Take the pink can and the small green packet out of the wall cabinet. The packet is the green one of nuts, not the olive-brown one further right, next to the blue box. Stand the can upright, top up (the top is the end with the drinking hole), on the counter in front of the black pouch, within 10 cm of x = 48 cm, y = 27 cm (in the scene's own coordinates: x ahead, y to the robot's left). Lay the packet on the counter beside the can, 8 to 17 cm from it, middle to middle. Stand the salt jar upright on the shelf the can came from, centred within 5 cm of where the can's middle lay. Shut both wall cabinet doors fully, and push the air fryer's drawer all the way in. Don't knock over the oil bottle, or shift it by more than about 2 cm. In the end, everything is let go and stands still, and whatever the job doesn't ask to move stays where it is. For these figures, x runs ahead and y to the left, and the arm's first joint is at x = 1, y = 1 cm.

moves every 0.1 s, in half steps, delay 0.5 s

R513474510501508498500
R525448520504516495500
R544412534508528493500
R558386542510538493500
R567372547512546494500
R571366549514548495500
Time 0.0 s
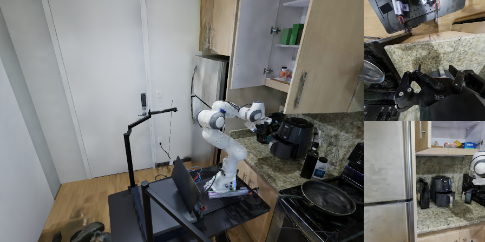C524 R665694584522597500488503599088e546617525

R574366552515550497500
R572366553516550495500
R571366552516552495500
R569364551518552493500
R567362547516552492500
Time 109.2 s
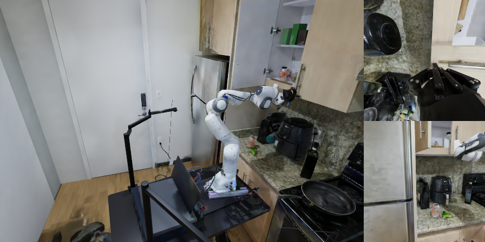C524 R730602600597517517517401501000e563611567

R517488485498502493500
R512488484498502493500
R509488485498502493500
R509488485498502493500
R509488485498502493500
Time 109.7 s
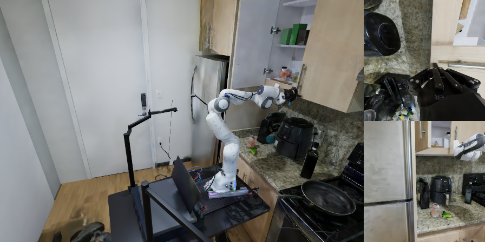C524 R733602601597517517517401501000e565610568

R509488485498502493500
R509488485498502493500
R509488485498502493500
R480488480496502489500
R451488475494500485500
R445490473494500485500
R420498476494496485500
R403502478495494486500
R388504482495492486500
R403504478496496489500
R402506483496494489500
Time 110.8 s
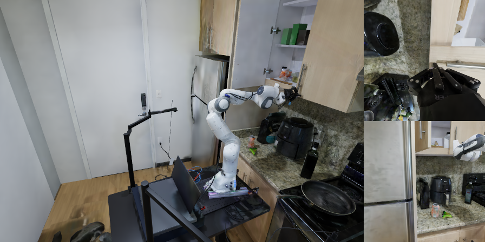C524 R732600601597515517515401502000e565610567

R401508487496492492500
R396510493498490493500
R412508490499490494500
R411510494500490497500
R412512500500488500500
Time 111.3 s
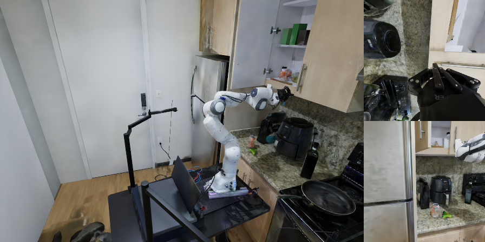C524 R719600604597511524510401504000e555612559

R405514508500486500500
R419514501502488501500
R418514502502486501500
R416514504502486504500
R411514510502484504500
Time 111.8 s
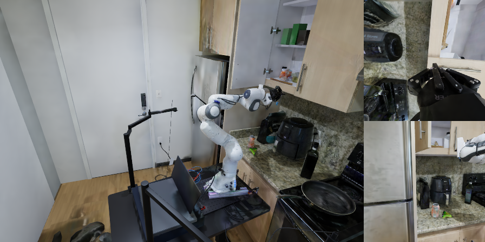C524 R704599610594508532507400506000e545617551

R425512503503488502500
R422512503505486504500
R421514507505486504500
R413514514505484506500
R427512507506488505500
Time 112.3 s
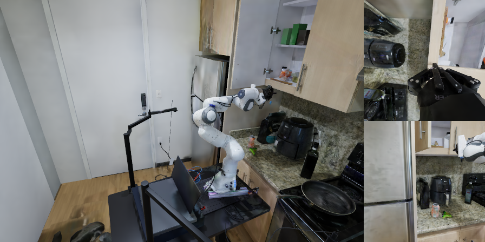C524 R690600618591509541507401507000e538622544

R425512508506488505500
R423512511506488505500
R415514518508488506500
R429512511508490506500
R426510511506490505500
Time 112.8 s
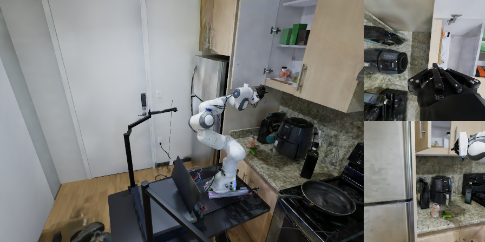C524 R676600626585511551508401509000e532628536

R425508513506490505500
R417506516508488506500
R430504512508490506500
R427500512508490506500
R425498515506490505500
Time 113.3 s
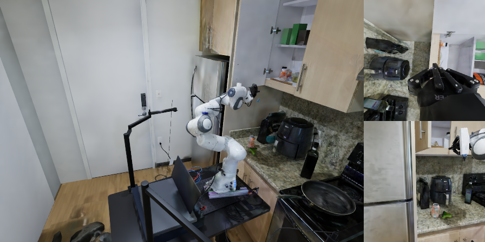C524 R662600633580513558509401509000e529633531

R416498521506490505500
R431498515506492505500
R428496515506492505500
R425496515506492505500
R417494519508492506500
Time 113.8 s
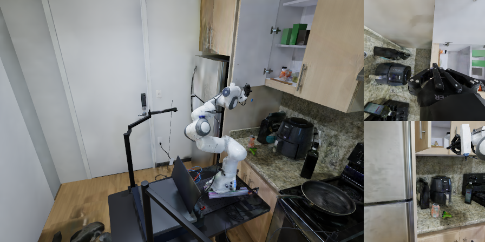C524 R649601640575515564511401510000e525639527

R430494512509494505500
R429494513508494503500
R428494515508496503500
R419492521505496504500
R432492513505496504500
